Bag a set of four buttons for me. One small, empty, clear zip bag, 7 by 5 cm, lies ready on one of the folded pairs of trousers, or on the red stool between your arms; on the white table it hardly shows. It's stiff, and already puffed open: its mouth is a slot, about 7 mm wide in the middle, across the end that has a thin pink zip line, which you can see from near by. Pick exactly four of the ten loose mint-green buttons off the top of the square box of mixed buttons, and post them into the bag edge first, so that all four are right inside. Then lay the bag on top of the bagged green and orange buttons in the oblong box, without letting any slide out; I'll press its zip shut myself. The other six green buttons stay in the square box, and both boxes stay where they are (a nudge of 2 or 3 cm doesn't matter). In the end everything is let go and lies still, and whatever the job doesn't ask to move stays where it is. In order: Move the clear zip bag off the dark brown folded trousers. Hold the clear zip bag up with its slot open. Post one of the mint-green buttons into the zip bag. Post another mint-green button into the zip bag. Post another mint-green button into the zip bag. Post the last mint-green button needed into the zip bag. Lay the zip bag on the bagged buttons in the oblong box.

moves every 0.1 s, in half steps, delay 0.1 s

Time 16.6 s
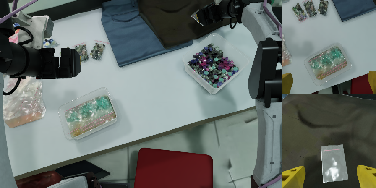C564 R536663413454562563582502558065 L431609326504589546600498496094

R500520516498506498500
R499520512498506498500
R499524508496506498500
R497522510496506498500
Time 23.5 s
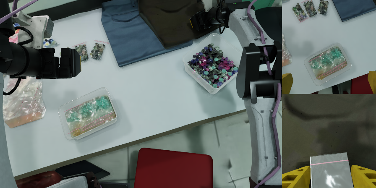C564 R530673415455568558583506556051 L431609326504589546600498496094

R471332440514500498500
R467370434512500497500
R473410440511502495500
R478444447509504495500
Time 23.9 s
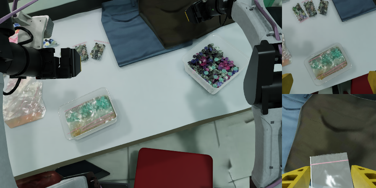C564 R522650402453567557580505560051 L431609326504589546600498496094

R493468471509506495500
R491468473513506495500
R487458470516506498500
R479452455516506498500
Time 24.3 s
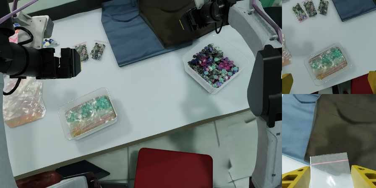C564 R518652391453571553579507561051 L431609326504589546600498496094

R483444476520506498500
R480444478522506499500
R481456474520506498500
R477470457516506498500
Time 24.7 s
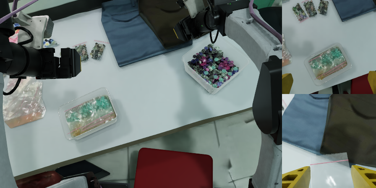C564 R512648380453571552578506562051 L431609326504589546600498496094

R483468474518506498500
R480468478520506498500
R481470476520508500500
R476478461516506500500
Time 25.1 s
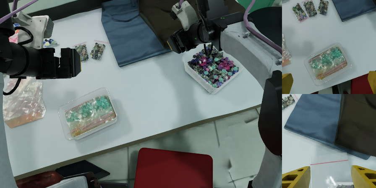C564 R506649370453572551577506563051 L431609326504589546600498496094

R481474476518506500500
R480474480518506500500
R480482478520508500500
R476492463516508500500
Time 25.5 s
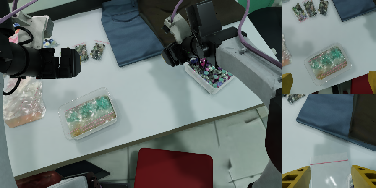C564 R501650359453573549576505565051 L431609326504589546600498496094

R480486478518508502500
R482490484518508502500
R484496484520510504500
R479510469518508502500
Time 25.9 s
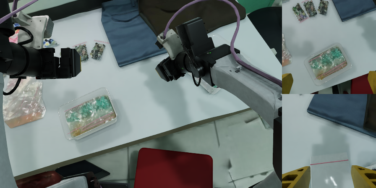C564 R496654349454575548575504566051 L431609326504589546600498496094

R482500484518508504500
R485504494520508504500
R486512498519510506500
R486528486518508504500
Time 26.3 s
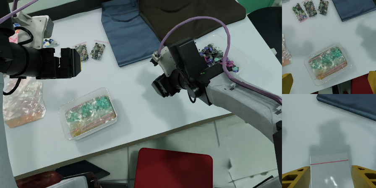C564 R493661339454576546574504567051 L431609326504589546600498496094

R486516496517508506500
R489518507519508506500
R492522517521508509500
R492532513521506507500
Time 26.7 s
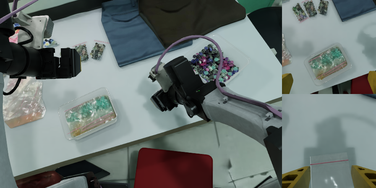C564 R492669333454577545573504568051 L431609326504589546600498496094

R494522519517506506500
R495522526517506506500
R497522530515508506500
R499528526514508504500
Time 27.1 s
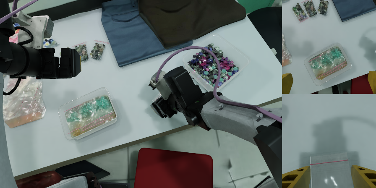C564 R491675331453575546573503569051 L431609326504589546600498496094

R501524524514506504500
R501516528514506504500
R500512530513508506500
R498512532514508504500
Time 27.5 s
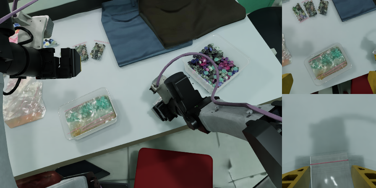C564 R491679330453576546573503569051 L431609326504589546600498496094

R501514528514506504500
R501514526512506503500
R501514526512506503500
R501510526512506503500
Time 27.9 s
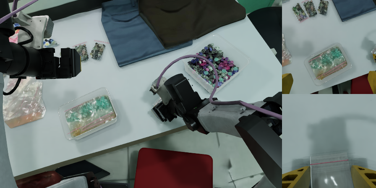C564 R491682330453575546573503568051 L431609326504589546600498496094

R503504527512506503500
R503500525512506503500
R503498525512506503500
R503500525512506503500
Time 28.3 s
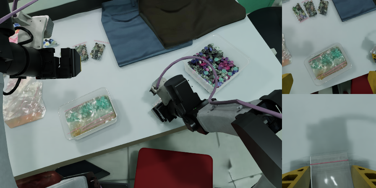C564 R491683331453575547573503568051 L431609326504589546600498496094

R503500525510506503500
R503498523510506501500
R502494518508506501500
R500492514508504503500
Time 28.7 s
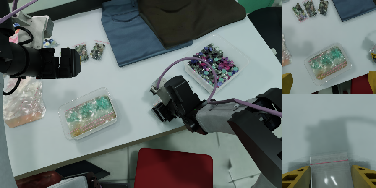C564 R490683332453573549573501568051 L431609326504589546600498496094

R501496508
hold
hold
hold
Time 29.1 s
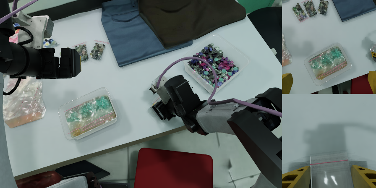C564 R490683333453571552574500567051 L431609326504589546600498496094

hold
R502502500498500500514
R502502500498500498514
R502502498498500498509
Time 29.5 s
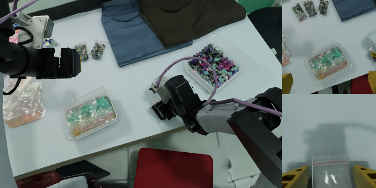C564 R491683333453571552574501567063 L431609326504589546600498496094

hold
hold
hold
R504470502
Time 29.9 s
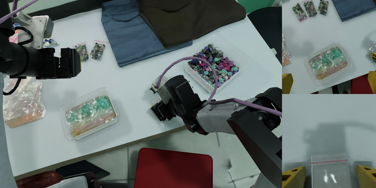C564 R491683333453572551574501567063 L431609326504589546600498496094

R507440507498502500500
R513424512491514505500
R512414520487528509500
R516430516481538510495
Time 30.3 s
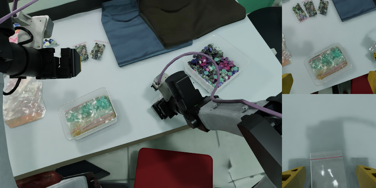C564 R492676334455574550578504563063 L431609326504589546600498496094

R523452507473544507495
R530462503471548507492
R532460506473552507492
R533454510477554507492
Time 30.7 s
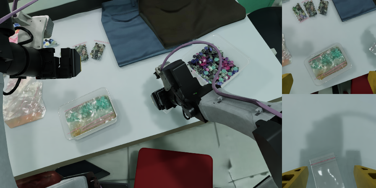C564 R495672336465580548589513544053 L431609326504589546600498496094

R533450512481554508492
R537450512481554508492
R539452513483554508492
R539452513485556506492 L524518501493496489471
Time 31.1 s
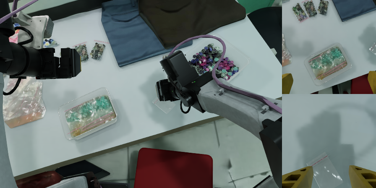C564 R499668338475585547597519518042 L431609326504589546600498496094

R539456511485556506492 L550536504484492478471
R529466507489542505494 L548536504484492478484
R531472508490540503500 L556542505481490474500
R534476506490540501500 L560546503477484471500
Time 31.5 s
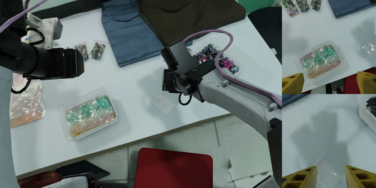C564 R503663340483587546597522495034 L437614327510591540599490499066

R527478507492536501500 L558542503479486473500
R529480511492538501500 L566548506475484473500
R533486510488542499500 L568550506473480473500
R531486510490536499500 L560544505477482475500
